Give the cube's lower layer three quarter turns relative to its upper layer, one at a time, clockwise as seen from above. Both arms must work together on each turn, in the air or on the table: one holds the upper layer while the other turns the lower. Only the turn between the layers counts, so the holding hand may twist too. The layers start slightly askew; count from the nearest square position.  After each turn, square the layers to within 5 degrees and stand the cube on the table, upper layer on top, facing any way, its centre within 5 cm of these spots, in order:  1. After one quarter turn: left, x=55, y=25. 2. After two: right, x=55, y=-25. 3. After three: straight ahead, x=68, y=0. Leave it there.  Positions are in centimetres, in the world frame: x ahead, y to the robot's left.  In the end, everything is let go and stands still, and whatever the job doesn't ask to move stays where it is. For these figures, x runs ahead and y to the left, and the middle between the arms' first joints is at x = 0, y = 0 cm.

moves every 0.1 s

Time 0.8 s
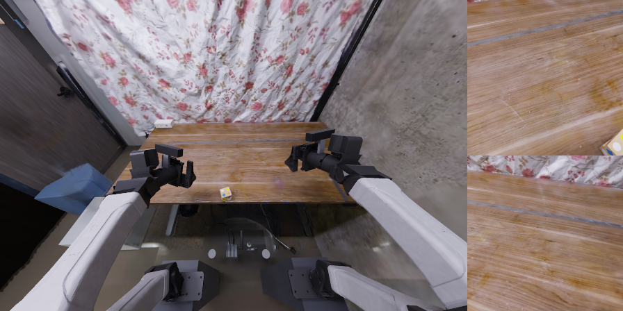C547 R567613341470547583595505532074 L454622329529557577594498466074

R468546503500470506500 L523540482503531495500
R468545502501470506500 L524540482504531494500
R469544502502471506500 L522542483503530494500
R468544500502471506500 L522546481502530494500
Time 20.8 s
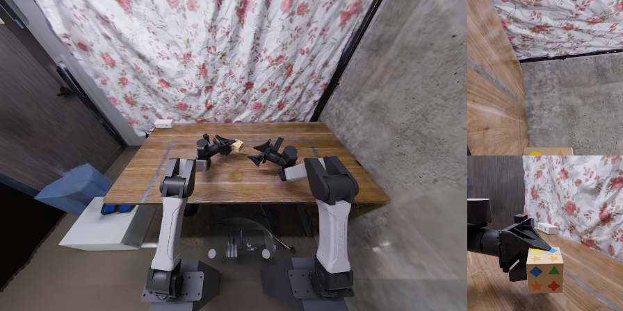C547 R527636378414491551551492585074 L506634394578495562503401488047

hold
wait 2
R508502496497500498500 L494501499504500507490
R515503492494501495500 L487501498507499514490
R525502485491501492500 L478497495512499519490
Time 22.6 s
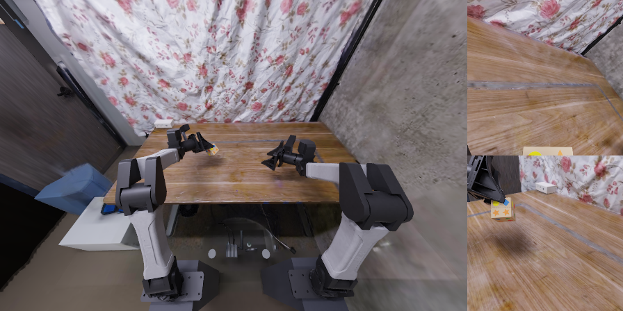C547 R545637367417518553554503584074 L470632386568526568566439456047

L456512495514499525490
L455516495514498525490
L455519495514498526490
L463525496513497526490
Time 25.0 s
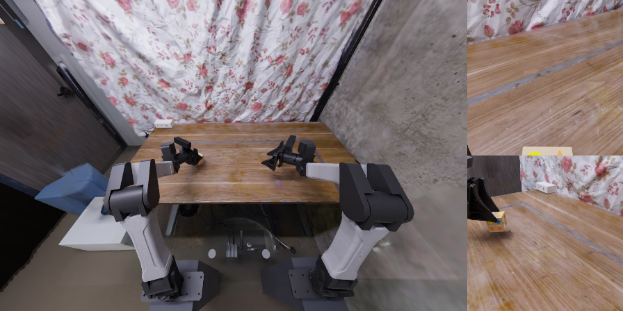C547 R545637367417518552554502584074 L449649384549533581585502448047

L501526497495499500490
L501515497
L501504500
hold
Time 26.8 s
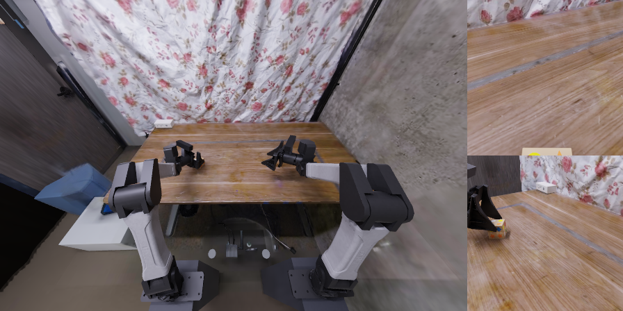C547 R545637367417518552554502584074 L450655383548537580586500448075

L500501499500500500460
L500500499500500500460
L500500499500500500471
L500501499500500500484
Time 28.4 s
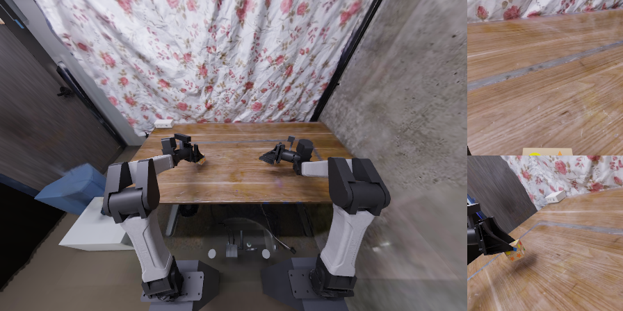C547 R540635369413507548544554572074 L454644383551540576586485450047

R493507509472500520500 L540458511495502475490
R492508509471500520500 L541466510493502474490
R492508510471500520500 L540474510491502473490
R492507510472500520500 L540480510489502473490
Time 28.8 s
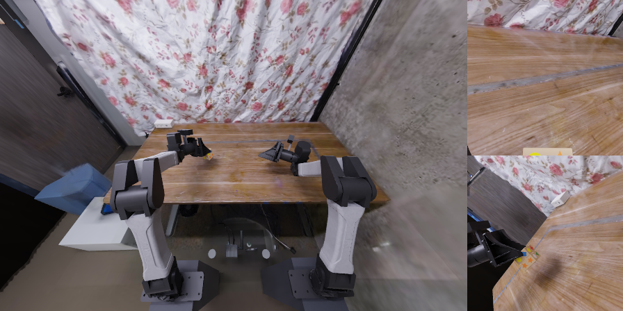C547 R539635371412501548532575557074 L466639386560534573580463452047

R491507510472500520500 L540482509488502473490
R490508510471500520500 L540480509489503473490
R489508510471500520500 L540478509489503473490
R489508511472500521500 L539478509489503473490
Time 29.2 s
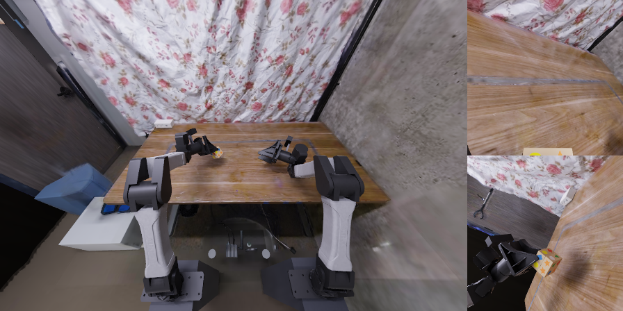C547 R536634372412495547516591539074 L477639388567526569568440457047

R489508513472501521500 L539479508488502473490
R490508514471502521500 L539480507487503473490
R490508514478502515500 L538482507486503473490
R491507514486502509500 L538482507486503473490
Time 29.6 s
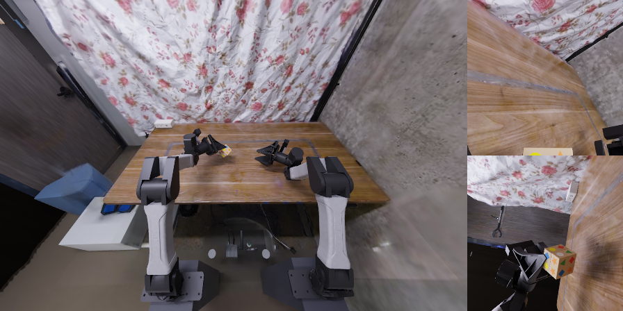C547 R534635373413491548500599517074 L489638390573516566550422464047

R491506515493502505500 L535482507486503474490
R492507514496502503500 L530482506487503477490
R493511513496502502500 L525482506489502480490
R495513511497502502500 L515481506493502486490
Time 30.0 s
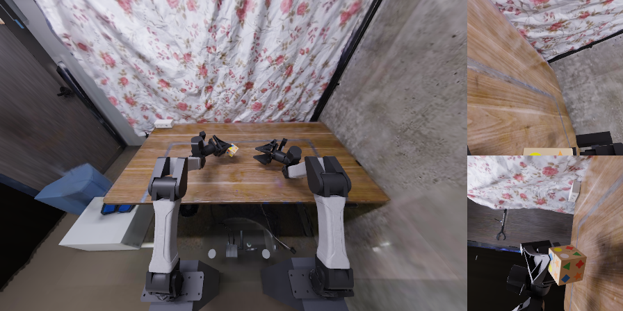C547 R532633375413490549497599514074 L499639391577509564533409474047

R495514511497502501500 L512481507494501487490
R495513511498502501500 L510481508496501487490
R495512510 L511482507496501487490
R494512510 L512485506495501488490
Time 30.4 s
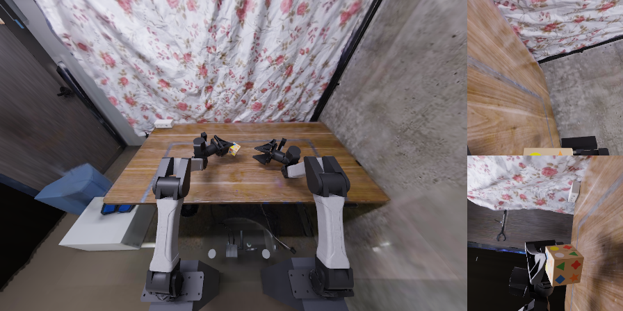C547 R531633375413490549497599514074 L502638392578504563523405479047

R495513510 L510486506495501490490
R495513510 L510484507495501487490
R495513511 L509482508494501483490
R495513510 L507483508493500484490
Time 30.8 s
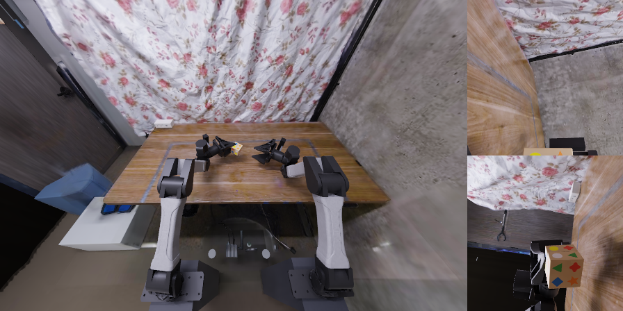C547 R530633376413490549497599514074 L505637392579499562511402483047

R496513510 L504486507494500488490
R496513509 L502485506497500493490
R497513509 L501483507500500495490
R497514509 L500482507502500497490
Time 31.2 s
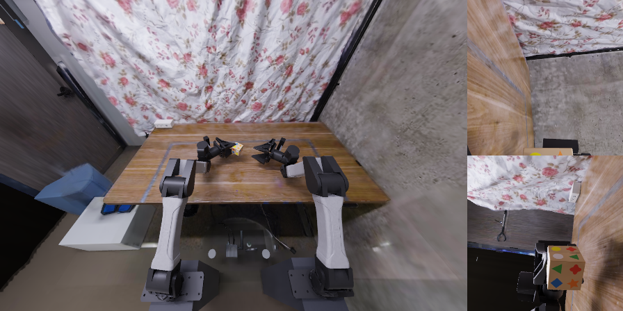C547 R530633376413490549497599514074 L506637392579497562505401489047

R497514508 L500483507502500497490
R498512506 L500487505
R499507504 L500494503
R500501503 L500498501
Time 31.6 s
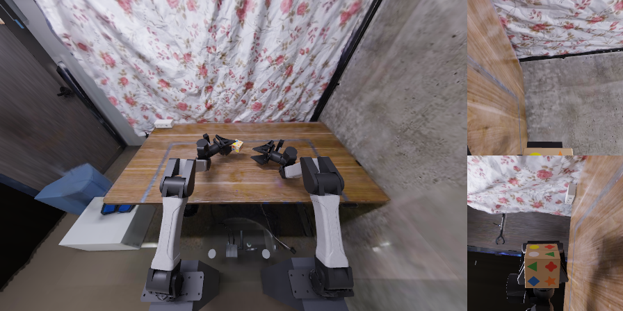C547 R529637378414491550496599512074 L506634393578495562503401488047

R500498501
hold
hold
hold
R488497507
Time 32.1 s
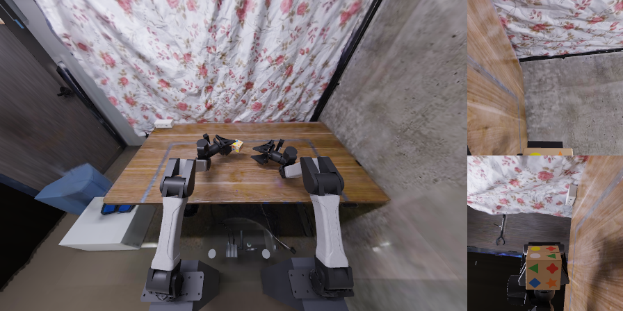C547 R529636379414491551496599512074 L506634393578495562503401488047

R476495514499500500500
R467493519
R465494519501500501500
R472497518
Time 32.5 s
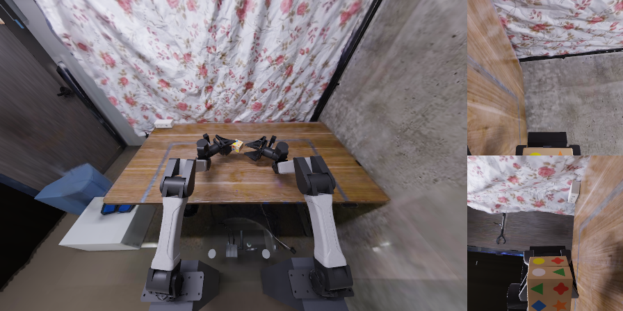C547 R518634384413491549495599511074 L506634394578495562503401488047

R479500517500501501500
R487501513
R491500511
R494500507
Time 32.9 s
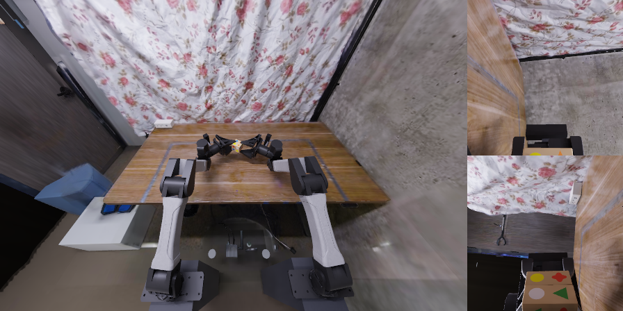C547 R512633388413490549495599511074 L506634394578495562503401488047

R495501506
R496502504
R497503503
R499503502499500500460
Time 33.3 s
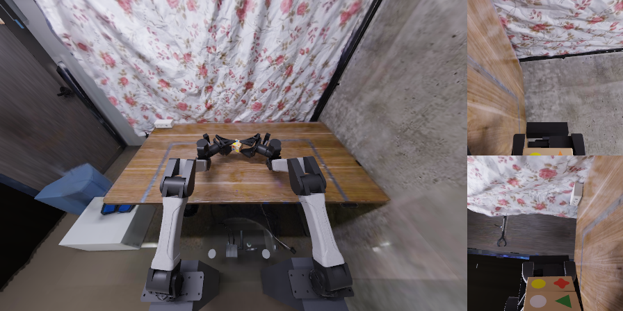C547 R511633389414490550495599511066 L506634394578495562503401488047

R500503501499500500460
R500503501499500500471
R500499500500500500485 L499503500
R500500500500500500485 L499502500
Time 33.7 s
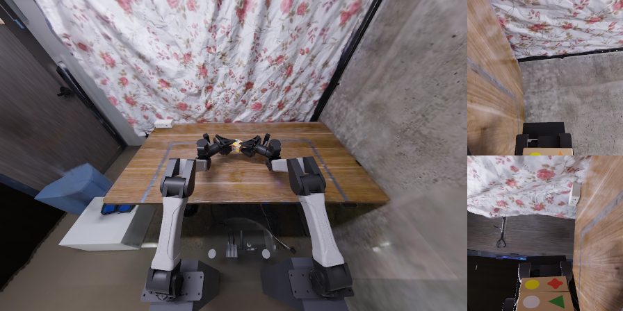C547 R511634389414491550495599510046 L506633394578494562503401487047

R500499500500500500485 L499502500
R500499500514501492490 L499502500
R500499500529503484490 L499502500
R500499500546506473490
R500497499559507466490
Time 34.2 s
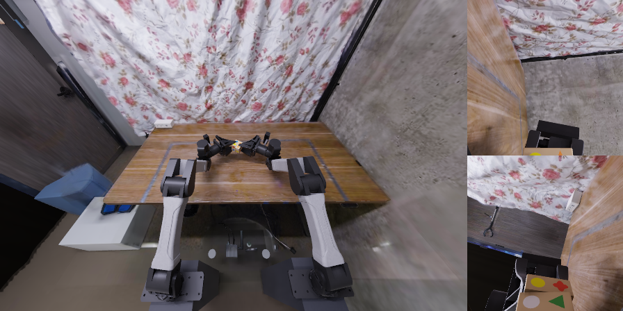C547 R511636389413491549506596528046 L506635394578495562503401489047

R501493499567509462490 L500495498
R501493499571509461490 L500494498
R501493499571509461490 L500494498
R501493500569509461490 L500494499
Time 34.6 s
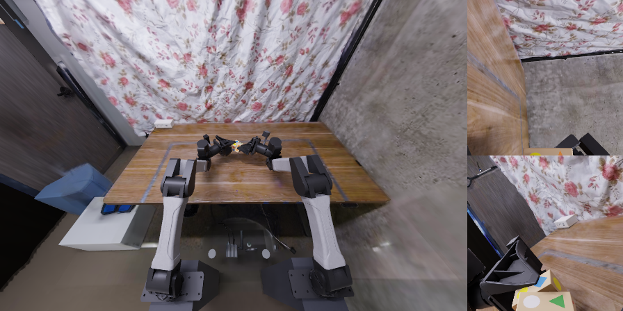C547 R511636389413491549541543580046 L506635394578496562503401489047

R501493500557508468490 L500494499
R502492500545506475490 L500495499
R503492499529505484490 L501495498
R503492498517504491490 L502495498
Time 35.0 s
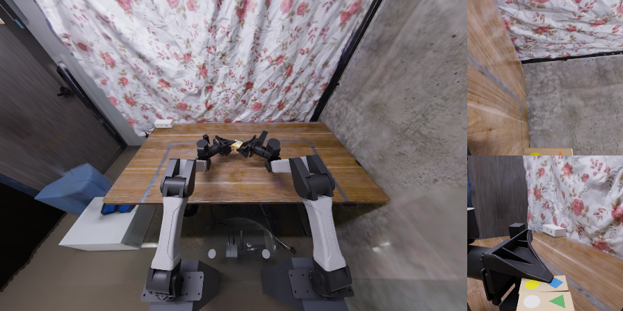C547 R510636389413491548548499588046 L506635394578496563503401489047

R503492498509503495529 L502495498
R504492498505502497529 L502495498
R503492497503502499523 L501496498
R503491496 L502497498
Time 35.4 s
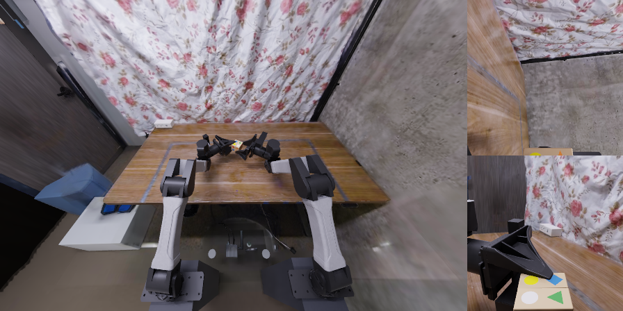C547 R511637389413492549550492586074 L506635394578495563503401488047

R502490496 L501497498
R501487498 L501497499
R500488499 L501497499
R509495494
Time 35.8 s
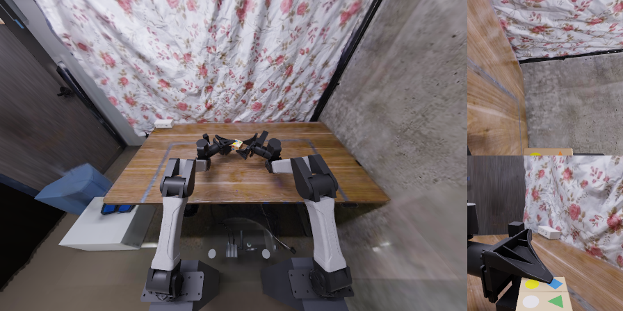C547 R511634389414490549550489586074 L506634394578494562503401487047

R517502489
R525507485 L501502499
R530508486 L500503500
R530506487 L500502500
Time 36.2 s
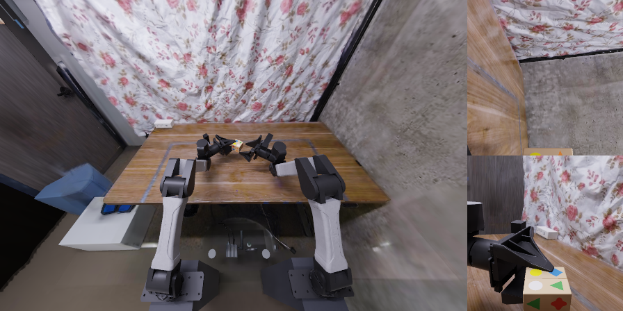C547 R517635385415490551552488585074 L506634394578495562503401487047

R522505489497498500500
R515504488497497500500
R512504489498497500500
R512504490498497500500
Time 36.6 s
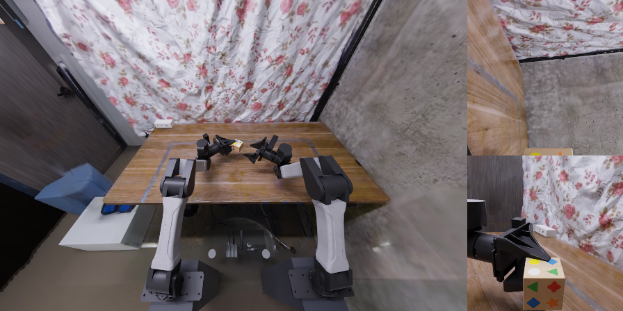C547 R522635382415490551552488584074 L506634394578495562503401487047

R512505492497497500500
R511504492497497501500
R511503492498497501500
R510504492497498501500
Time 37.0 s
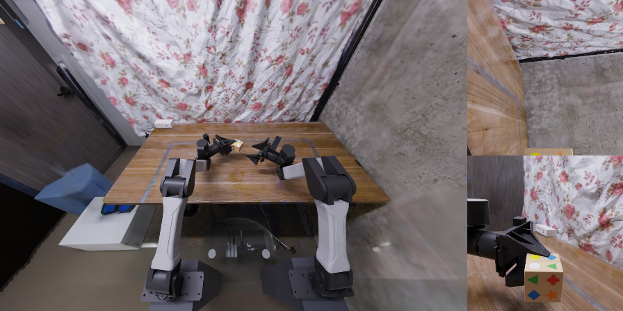C547 R525635380414490551552488585074 L506634394578495562503401487047

R509504493497498501500
R507504495497498501500
R505503497497498500500
R504503497497498500500
